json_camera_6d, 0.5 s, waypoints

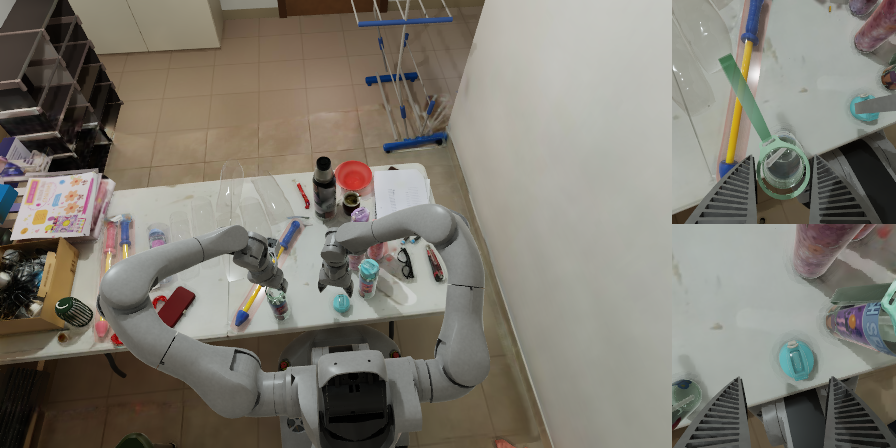R -1 237 1443, 0 54 84, 98 16 -10, 94. L -201 205 1347, 5 42 91, 96 22 -15, 63. Camera 1472, -1 -54 -84
{"right": {"position": [-0.001, 0.237, 1.443], "rotation": [0.185, -0.828, 0.530, 0.983, 0.155, -0.101], "gripper": 0.094}, "left": {"position": [-0.201, 0.205, 1.347], "rotation": [0.259, -0.881, 0.395, 0.965, 0.217, -0.149], "gripper": 0.063}}

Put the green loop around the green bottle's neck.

{"right": {"position": [-0.001, 0.237, 1.443], "rotation": [0.186, -0.828, 0.530, 0.983, 0.156, -0.101], "gripper": 0.095}, "left": {"position": [-0.201, 0.208, 1.351], "rotation": [0.260, -0.880, 0.397, 0.965, 0.218, -0.148], "gripper": 0.059}}
